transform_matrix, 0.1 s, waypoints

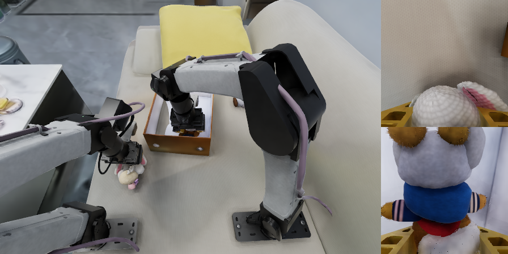R 295 -28 54, 9 -19 -98, -13 -97 18, 45. L 211 178 35, 25 -1 -97, -8 -100 -1, 42. Camera -52 -1 559, 58 -4 -82, -5 -100 1
right matrix: 0.987 -0.131 0.092 0.295 -0.111 -0.975 -0.193 -0.028 0.114 0.180 -0.977 0.054; gripper: 0.045
left matrix: 0.966 -0.077 0.246 0.211 -0.076 -0.997 -0.013 0.178 0.246 -0.007 -0.969 0.035; gripper: 0.042

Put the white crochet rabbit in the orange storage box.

right matrix: 0.985 -0.149 0.088 0.291 -0.124 -0.962 -0.244 -0.037 0.121 0.229 -0.966 0.027; gripper: 0.059
left matrix: 0.965 -0.069 0.254 0.207 -0.068 -0.998 -0.014 0.178 0.254 -0.004 -0.967 0.088; gripper: 0.036
